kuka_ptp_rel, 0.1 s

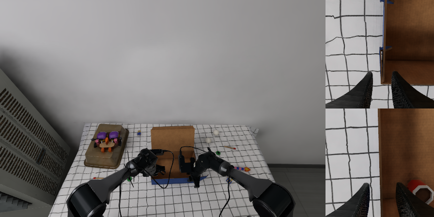R joints 35 92 -54 13 49 -66, 227 -91 98, 1 23 -97, 100 5 2, 29. L joints -40 90 -60 2 59 -45, 232 112 122, 8 1 -100, 8 -100 0, 21. Camera -67 48 936, 69 1 -73, 1 -100 0

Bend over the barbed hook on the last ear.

R: PTP_REL {A1 -0.19, A2 -0.39, A3 -1.03, A4 -0.50, A5 1.54, A6 2.32}
R: GRIP(30.4)
L: GRIP(22.1)
